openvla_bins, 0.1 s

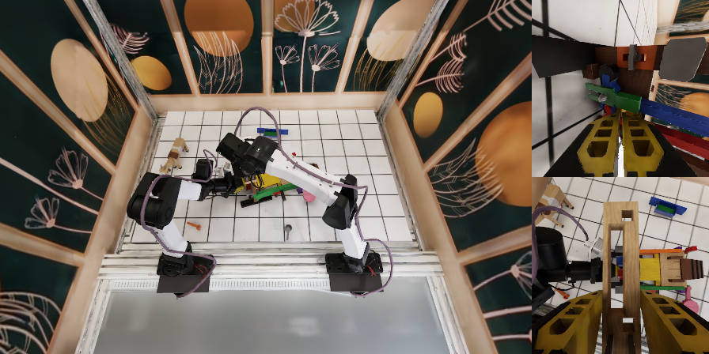R -66 -32 851, -14 3 99, 96 -25 15, 42. L -90 33 1017, 86 0 51, 42 -57 -71, 0. Camera 951, -1 -51 -86

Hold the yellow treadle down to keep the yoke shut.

128 128 128 128 128 128 0 128 128 128 128 128 128 0
